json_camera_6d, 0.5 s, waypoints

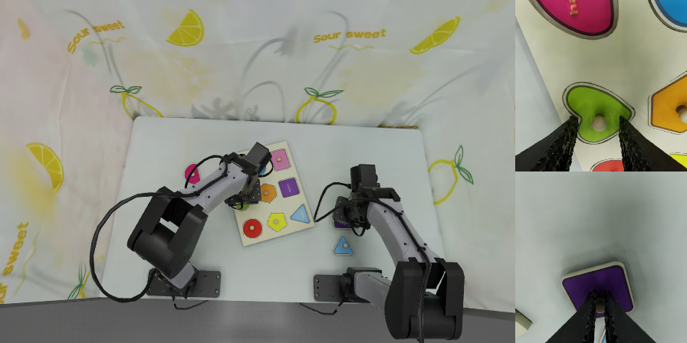R 260 138 905, -1 30 95, 95 31 -8, 9. L -44 84 918, -1 36 93, 100 -8 5, 41. Camera 910, 2 -36 -93
{"right": {"position": [0.260, 0.138, 0.905], "rotation": [0.320, -0.901, 0.292, 0.947, 0.309, -0.085], "gripper": 0.009}, "left": {"position": [-0.044, 0.084, 0.918], "rotation": [-0.094, -0.930, 0.355, 0.995, -0.083, 0.047], "gripper": 0.041}}

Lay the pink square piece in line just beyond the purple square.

{"right": {"position": [0.260, 0.139, 0.910], "rotation": [0.320, -0.896, 0.307, 0.947, 0.308, -0.089], "gripper": 0.023}, "left": {"position": [-0.045, 0.090, 0.931], "rotation": [-0.097, -0.929, 0.358, 0.995, -0.083, 0.055], "gripper": 0.006}}
